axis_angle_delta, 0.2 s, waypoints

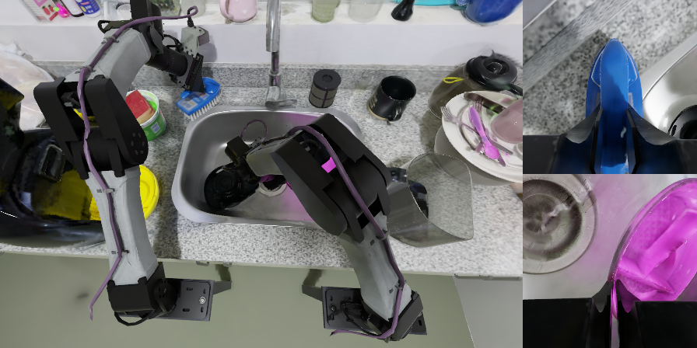R 346 -48 78, 46 -39 -79, 39 -72 58, 3. L 580 233 239, 51 -43 -75, -63 -78 2, 20. Camera 55 3 715, 43 4 -90, 5 -100 -2

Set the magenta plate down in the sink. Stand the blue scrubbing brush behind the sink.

right position: 1.3 1.0 -2.5; rotation: 0.00 -0.92 -0.40 6.0; gripper: 0.0
left position: 1.3 -0.7 -0.8; rotation: -0.52 -0.62 -0.59 4.3; gripper: 0.0
